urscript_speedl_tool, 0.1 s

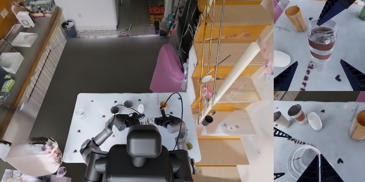R 137 1256 535, -45 68 59, 89 26 38, 6. L 31 1270 506, 71 65 28, 31 7 -95, 103. Camera 1427, -2 84 54, 100 2 0

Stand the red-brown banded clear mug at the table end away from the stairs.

speedl(in_tool([-0.002, -0.020, 0.007, 0.00, 0.01, -0.05]), a=5) # right
rq_move(255) # right
speedl(in_tool([0.020, 0.006, 0.012, -0.04, 0.01, 0.08]), a=5) # left
rq_move(1) # left
